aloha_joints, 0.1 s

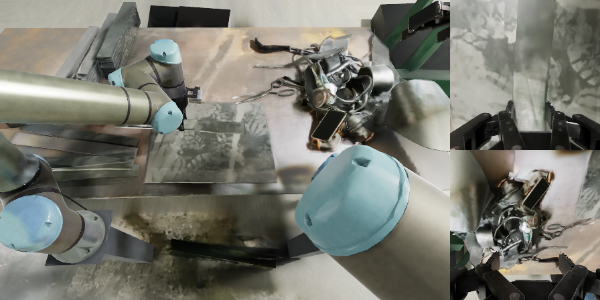R joints 44 -127 110 -95 -69 -40, 375 -501 434, 48 1 -88, 2 100 3, 88. L joints 36 -80 120 -130 -90 -139, 389 138 80, -1 0 -100, -100 7 1, 50. Camera -117 -1 747, 50 -3 -87, -3 -100 1
[0.636, -1.393, 2.087, -2.270, -1.571, -2.424, 0.57, 0.762, -2.213, 1.928, -1.655, -1.211, -0.698, 1.00]

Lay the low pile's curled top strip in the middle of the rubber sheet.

[0.492, -1.224, 1.988, -2.339, -1.572, -2.601, 0.12, 0.762, -2.213, 1.928, -1.655, -1.211, -0.698, 1.00]
